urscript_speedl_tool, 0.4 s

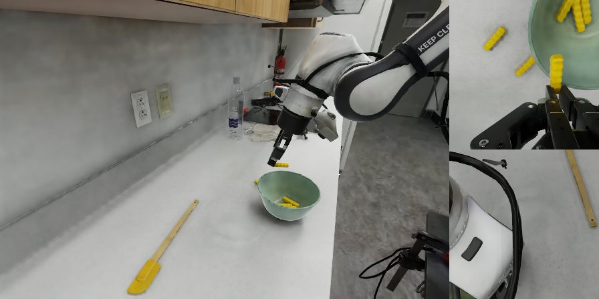R 144 327 553, -26 96 11, -37 1 -93, 10. Camera 456, 0 47 88, 100 -1 0

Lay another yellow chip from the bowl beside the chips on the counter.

speedl(in_tool([-0.059, -0.082, 0.027, 0.15, 0.04, 0.57]), a=5)
rq_move(255)
